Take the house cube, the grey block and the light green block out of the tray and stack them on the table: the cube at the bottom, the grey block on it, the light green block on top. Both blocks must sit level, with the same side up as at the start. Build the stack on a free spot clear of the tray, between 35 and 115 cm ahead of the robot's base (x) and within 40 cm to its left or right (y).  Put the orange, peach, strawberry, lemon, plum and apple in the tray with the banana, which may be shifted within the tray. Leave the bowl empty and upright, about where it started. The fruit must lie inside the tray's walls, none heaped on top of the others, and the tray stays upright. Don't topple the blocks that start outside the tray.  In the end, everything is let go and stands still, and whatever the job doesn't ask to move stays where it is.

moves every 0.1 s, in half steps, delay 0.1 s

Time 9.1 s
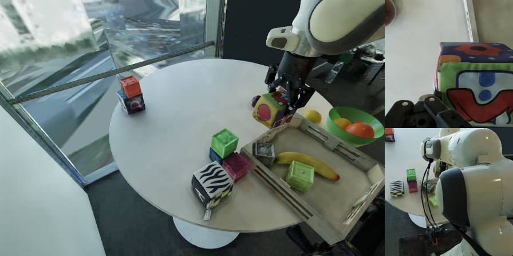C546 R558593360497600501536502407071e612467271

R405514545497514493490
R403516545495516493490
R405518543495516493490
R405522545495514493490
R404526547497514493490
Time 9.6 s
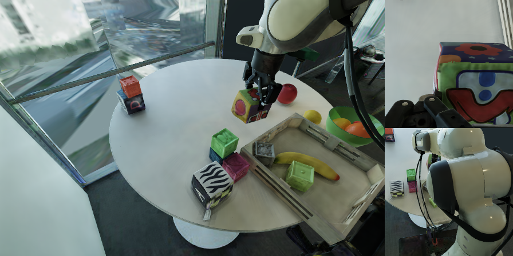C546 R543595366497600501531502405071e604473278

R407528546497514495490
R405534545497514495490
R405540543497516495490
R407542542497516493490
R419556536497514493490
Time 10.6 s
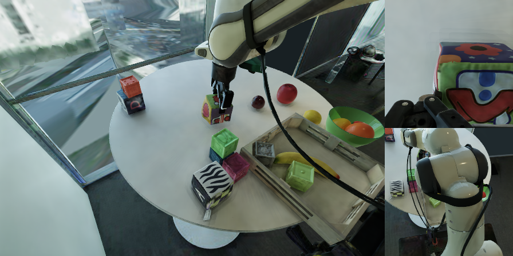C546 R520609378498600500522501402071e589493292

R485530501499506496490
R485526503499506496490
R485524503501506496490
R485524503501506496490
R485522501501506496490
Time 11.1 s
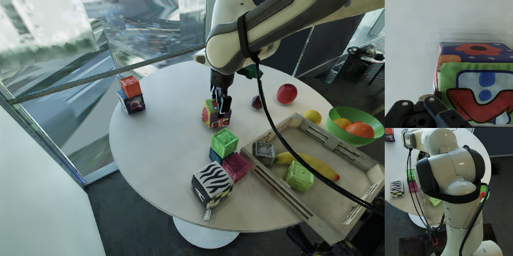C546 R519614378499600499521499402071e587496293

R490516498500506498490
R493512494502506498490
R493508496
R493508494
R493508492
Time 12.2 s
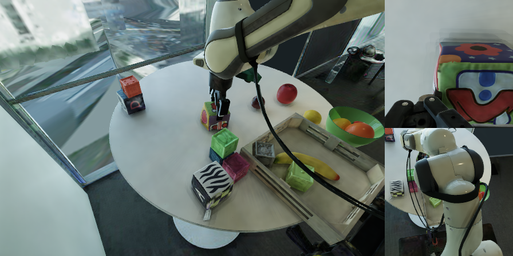C546 R518616376499600499519499402071e586497293

R504502503
R505500505
R503500505
hold
hold
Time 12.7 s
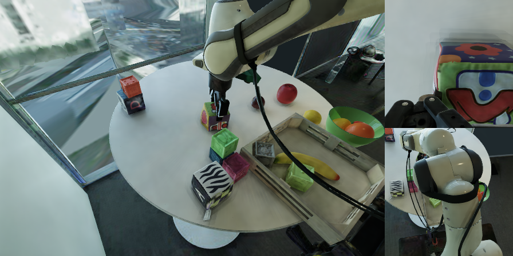C546 R519616377500600500518500402071e586497293

hold
hold
R500500500500498500517
R500500502500498500517
R500500502500498500517
R502500502500498500512
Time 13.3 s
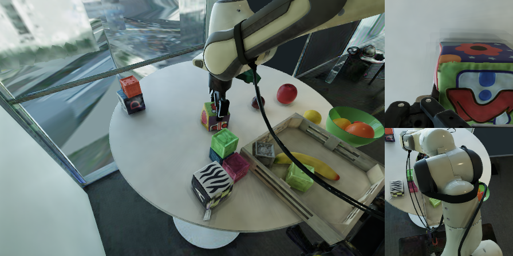C546 R519616377500600500518500402080e586497293

R504476499
R507452495
R508426493
R510404492498500498500
R532412464496506497500
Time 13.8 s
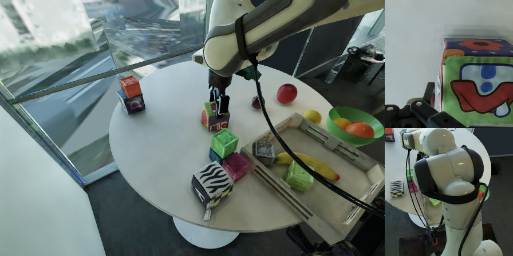C546 R518612377498600501518501402088e587495292

R552428439497512495500
R563450425497516495500
R572470409497520495478
R575482403499520496478
R578490402498520498480
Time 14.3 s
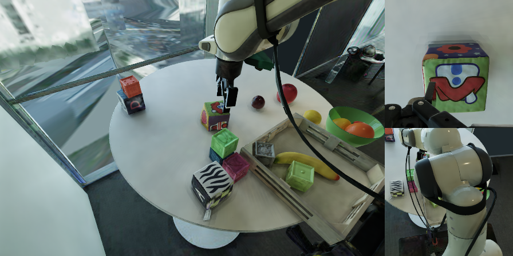C546 R523602371499600500511500401081e592485286

R580494400500522498489
R580496400500522498500
R577496404500522500500
R577498404500522500500
R577500404502524500500
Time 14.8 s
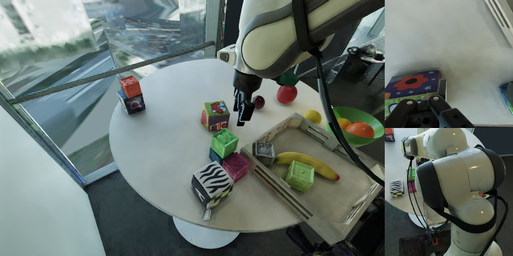C546 R536604355500600499497499400065e598475277

R575500405502522500500
R568502410502520500500
R562500421502518498500
R553498433502516498500
R541494449502512500500
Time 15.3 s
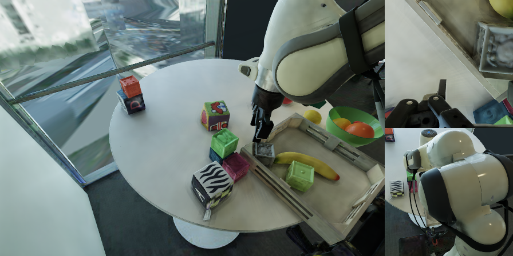C546 R545607343500600499486499401065e604470271

R533496460502508500500
R529498467502508500500
R525500470502508500500
R522500472500506500500
R522500474500506500500
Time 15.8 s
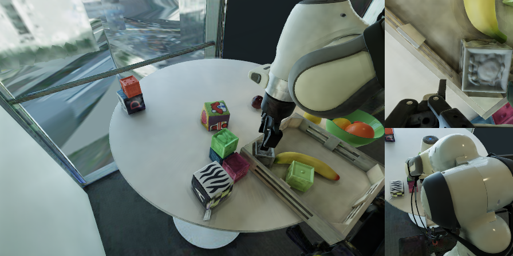C546 R549609337500600499481499402065e607468268

R520498474
R519498475502506500500
R517496477
R514492481
R512490484
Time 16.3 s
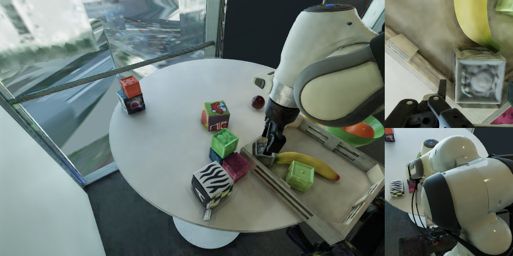C546 R551611335500600499478499402065e607467267

R509488488
R508488489
R508488489
R508490491
R506492493
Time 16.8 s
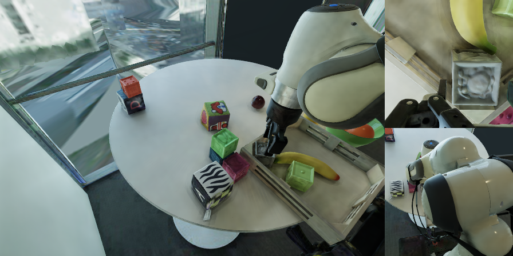C546 R552610334500600500478500403065e608467267

R505496497
hold
hold
hold
hold
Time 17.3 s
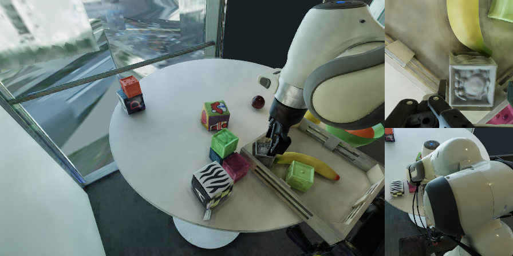C546 R553609333500600500477500403065e609466265

hold
hold
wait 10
R498498502
hold
hold
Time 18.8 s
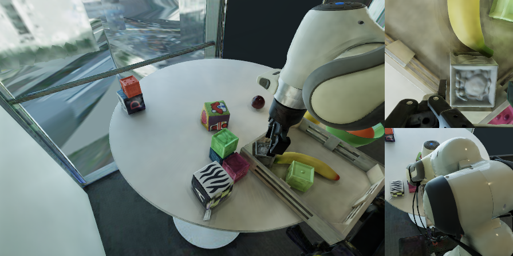C546 R553609333500600500477500403065e608466266

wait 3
R497518505498498500500
R494532509498496500500
R494532511
R494538509
R494536507
R495532503
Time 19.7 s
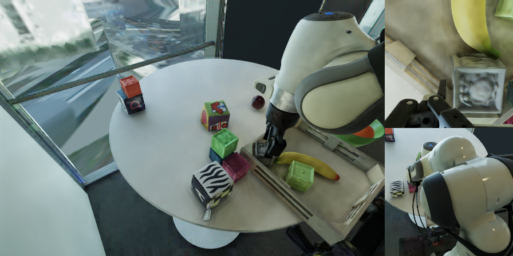C546 R552614334501600500478500403065e606468269

R494522501
R494518501
R494516501
R494516501
R499512496
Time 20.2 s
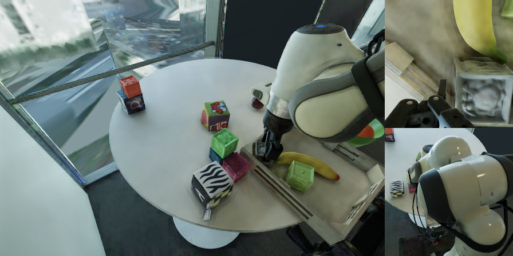C546 R552618335502600500478501402065e603470271

R504508493
R502504492
R502500492
R502500492
R502500492
R502500492
R502500492
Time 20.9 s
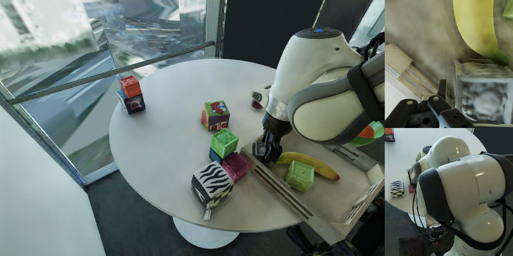C546 R552619334502600500479501402065e602471271

R504500493
R505498495
R503496496
R502494498
R500494498
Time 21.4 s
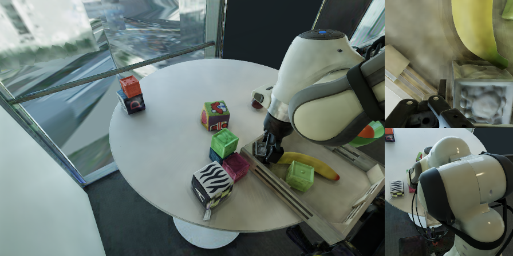C546 R553620334500600499479499402065e603470272

R500494498
R500494498
R500496498
hold
hold
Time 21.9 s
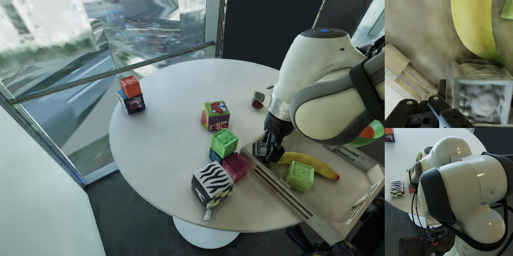C546 R553619334500600500479499402065e603470271

hold
hold
R500500500500498498460
R500500500500498498460
R500500500500498498460
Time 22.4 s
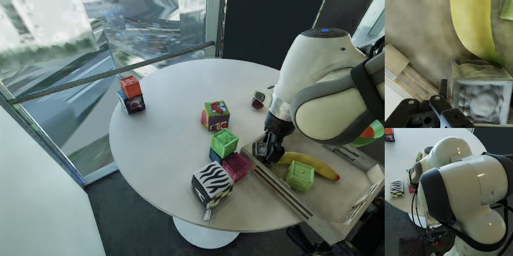C546 R553619334500600500479499402059e603470271

R500500500500498498460
R500502500500498498460
R500502500500498498460
R506478493500500498460
R511454488
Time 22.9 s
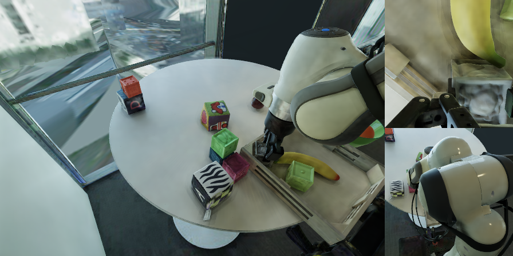C546 R553619334499600500479500402049e604469270

R511414486500494498490
R511378486500490500490
R500358502500486500490
R490350516500484500490
R475364542500482500490
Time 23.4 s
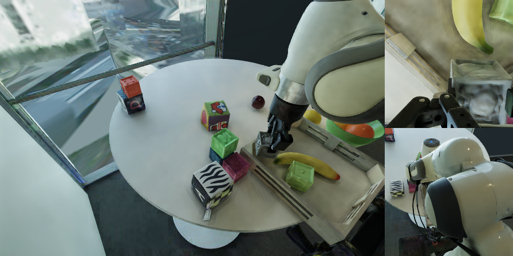C546 R552604333499600499485499401049e611465264

R460380563500480498490
R451412578500480498490
R448440583501482496490
R448462583499484496490
R445478587499486494490
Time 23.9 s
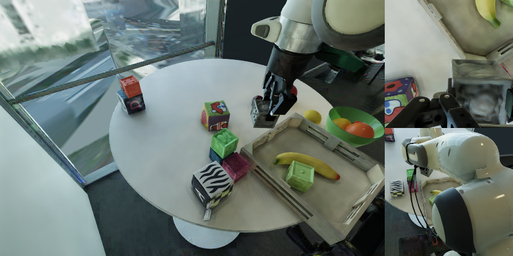C546 R544581343498600501499501400049e615463261

R442486592499486494490
R442490592497486495490
R439496596497486495490
R434500599496486497490
R433502594496488497490
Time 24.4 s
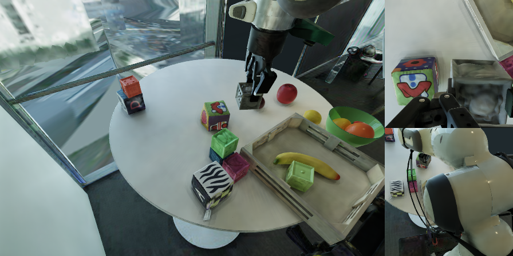C546 R535577356499600501508501400049e607468269

R429512593496488499490
R425518593496486499490
R426522589496488501490
R428544581496488501490
R433562574494490501490
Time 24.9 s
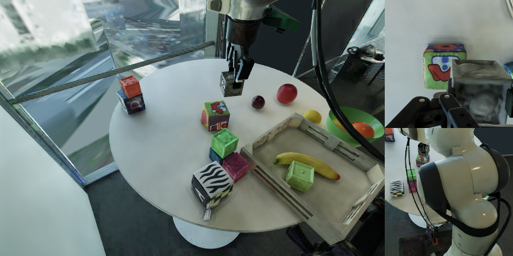C546 R526578369501600502516502401049e598476278

R442566561494492501490
R456576544493496503490
R468574528495498503490
R476564517495500503490
R477554514497500505490
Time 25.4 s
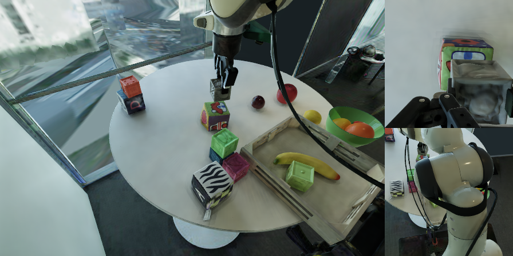C546 R521590376503600500520500402049e591486287

R477546514499500506490
R477540514498500508490
R479532514498502508490
R481530512498502508490
R481528512499502506490
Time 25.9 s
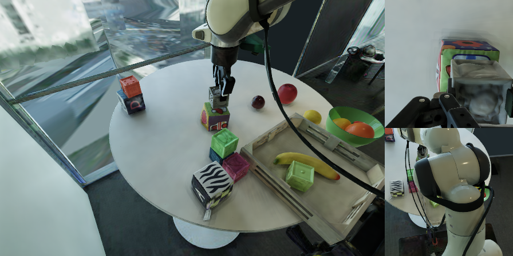C546 R520596377503600500520499402049e590489288

R481530512499500506490
R484526507499500506490
R487520503501500506490
R487516503500502508490
R489512502499502506490
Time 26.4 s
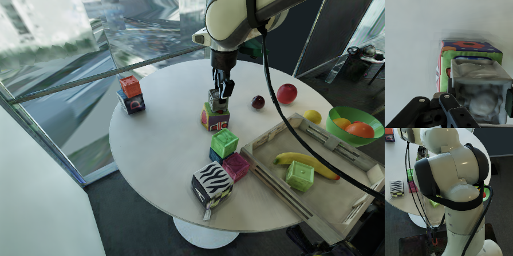C546 R520598377503600500521500402049e589490289

R490512500499502506490
R490512500499502506490
R490512500499502506490
R490512500499502506490
R492510500
R495508503
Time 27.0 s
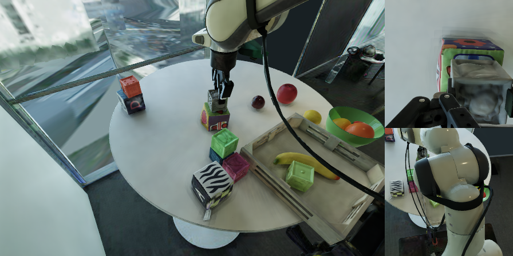C546 R520599376501600500520500402049e589490289

R497506504
R498504502
hold
hold
hold
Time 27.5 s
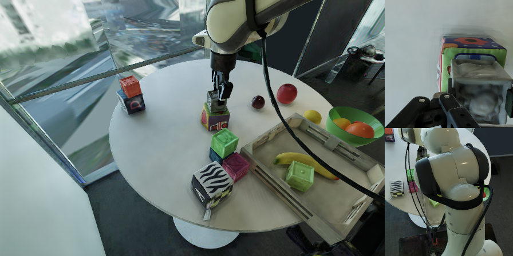C546 R519600377500600500520500402049e589490290

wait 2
R499502504
R498506508
R501508506
R501508504
R501506504
R502502502
R500500502500500500527
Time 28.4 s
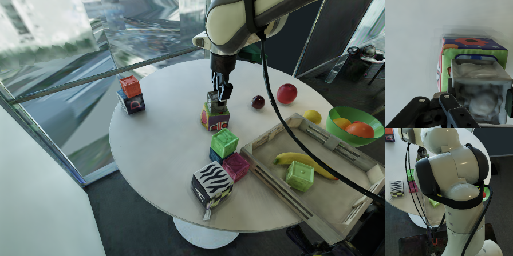C546 R519601377500600500520500402049e589491290

R500500502500500500527
R500500502500500500527
R500500502500500500522
R500500502500500500513
R500500502500500500505
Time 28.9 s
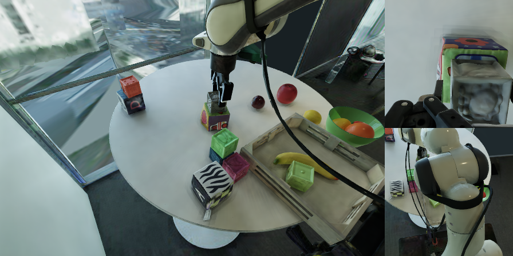C546 R519601377500600500520500402077e589491290

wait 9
R503478496
R508454493
R508430491
R513410488
R529416467496506497500
